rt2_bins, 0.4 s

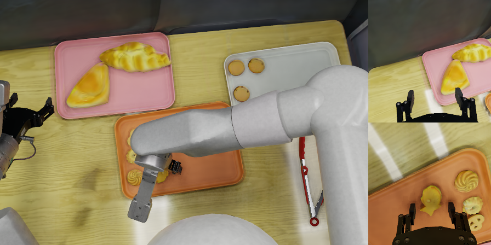R 302 51 34, 1 0 -100, 42 91 0, 57. L 461 312 183, 78 -24 -58, -28 -96 1, 71. Camera 113 25 1140, 25 -4 -97, -15 -99 0

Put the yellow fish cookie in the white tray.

0 128 128 119 128 128 128 53 128 128 128 128 128 128 0
